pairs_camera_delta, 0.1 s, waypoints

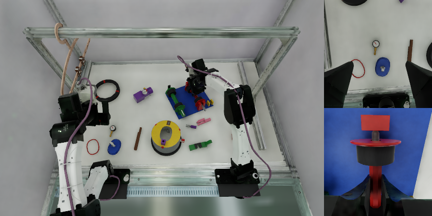R 189 -89 1111, -16 12 98, 92 -34 20, 18. L -274 30 805, 8 -31 95, 100 4 -7, 89. Camera 969, -4 -51 -86

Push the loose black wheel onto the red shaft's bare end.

R: position x=+10 y=+24 z=-10 rotation rx=-2.1 ry=+0.6 rz=-0.9 grip=-14 | L: position x=+0 y=+0 z=+0 rotation rx=-0.1 ry=+0.0 rz=-0.4 grip=+1
